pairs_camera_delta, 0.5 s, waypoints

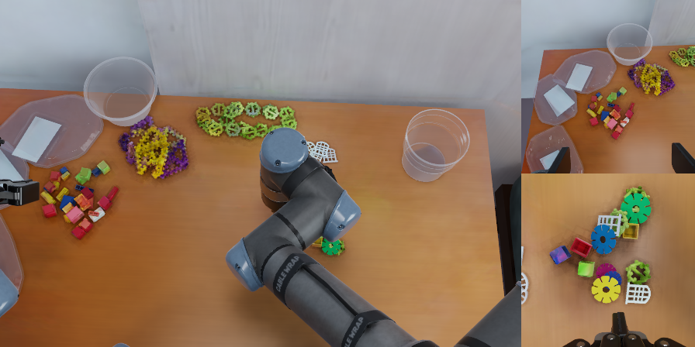R 39 84 1315, 0 40 92, -4 92 -40, 1. L -397 17 994, 1 -11 99, 100 4 -1, 87. Camera 1354, 0 -39 -92

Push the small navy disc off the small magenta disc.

R: position x=+17 y=+12 z=+28 rotation rx=+0.1 ry=-12.4 rz=-28.0 grip=-1
